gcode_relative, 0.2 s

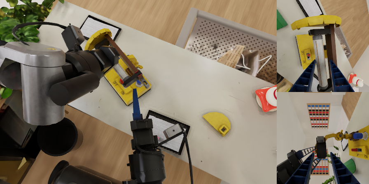R 374 -92 196, 88 47 1, 2 -2 -100, 38. L 439 0 211, 59 -7 -80, 66 -53 53, 33. Camera 228 -157 758, 27 10 -96, 35 -94 0

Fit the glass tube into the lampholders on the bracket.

T1 G91 G1 X0.0 Y0.0 Z0.0 A0.0 B0.0 C0.0 S39.2
T2 G91 G1 X-0.9 Y0.6 Z-1.7 A-0.2 B0.0 C0.1 S33.5
